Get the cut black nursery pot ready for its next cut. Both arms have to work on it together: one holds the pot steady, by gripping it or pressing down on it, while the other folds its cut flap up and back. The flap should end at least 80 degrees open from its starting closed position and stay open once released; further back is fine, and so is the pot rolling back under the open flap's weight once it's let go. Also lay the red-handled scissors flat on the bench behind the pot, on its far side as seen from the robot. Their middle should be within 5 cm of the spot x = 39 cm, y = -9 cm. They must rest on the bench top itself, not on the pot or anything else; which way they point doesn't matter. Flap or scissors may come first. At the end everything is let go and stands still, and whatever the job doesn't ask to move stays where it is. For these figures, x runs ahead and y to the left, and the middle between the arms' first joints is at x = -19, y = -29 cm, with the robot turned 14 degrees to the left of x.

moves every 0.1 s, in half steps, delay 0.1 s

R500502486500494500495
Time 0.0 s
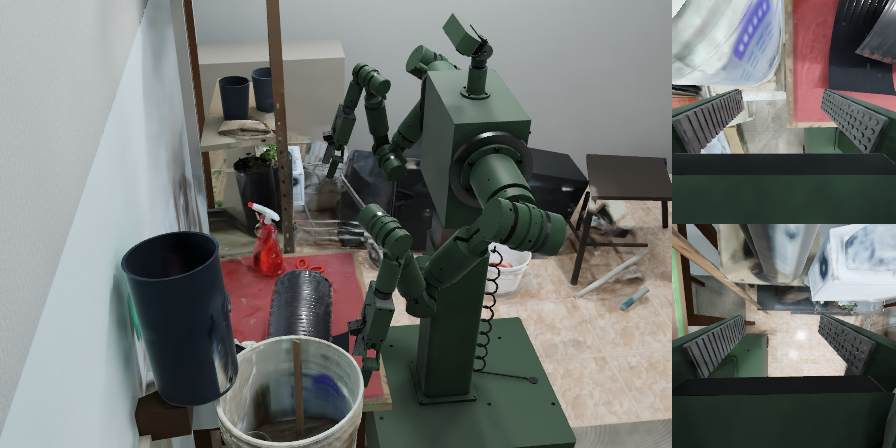C534 R491791747470595494486501599086e538779761 L512793533479598495492503600087e549771570

R501504474498488502495
R502508448498478504485e514502522
R502512424498468504489e515500530
R505514412497460506479
R504514404495458506487
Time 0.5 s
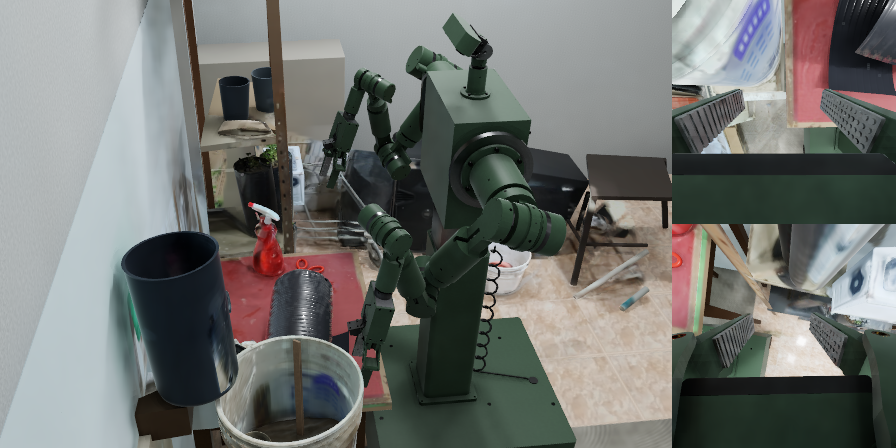C534 R491793733469594486466503594067e540779764 L512793533479598495492503600086e549771570

R505516400495458506478e504496523
R505516398495456506488e494490536
R502518404497456506478
R499516401495458506487
R487520400495458506485e470482515
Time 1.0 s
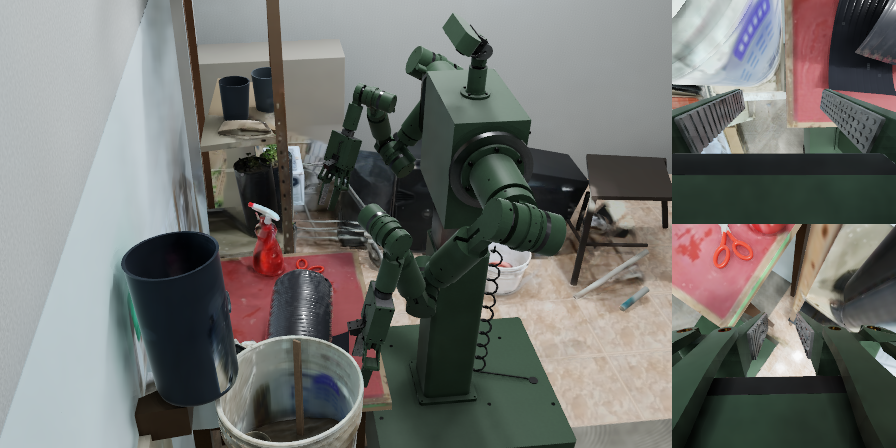C534 R492797705473591469430504572031e539777768 L512793533479598495492503600086e549771570

R470524400495460508495e448464535
R451528410497464506500
R441530415499466506500
R439526429499470506500e380362570
R442526441500474504500e384340550
